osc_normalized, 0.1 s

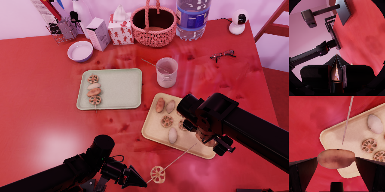R 202 -139 133, 8 -14 -99, 66 75 -5, 71. L 50 62 102, -33 -89 -30, 39 17 -91, 1. Camera 2 -4 778, 48 11 -87, 7 -99 -9

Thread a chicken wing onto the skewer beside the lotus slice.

[0.000, 0.000, 0.000, 0.000, 0.000, 0.000, -0.53, 0.000, 0.000, 0.000, 0.000, 0.000, 0.000, 1.00]
